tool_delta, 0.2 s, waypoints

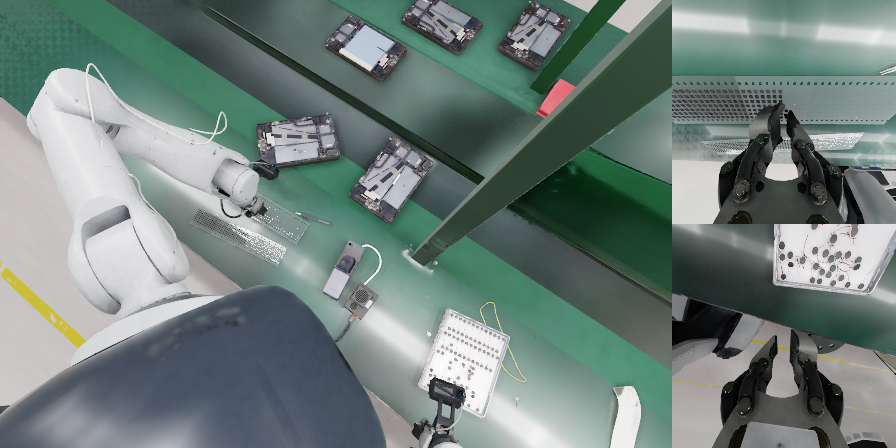R 210 907 -207, 5 98 17, 95 0 -32, 17. L -233 1015 332, 2 100 -1, 85 -2 -52, 3. Camera 1029, 0 96 28, 100 0 0

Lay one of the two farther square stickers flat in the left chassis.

R500500500500500500501 L500495500489500500497
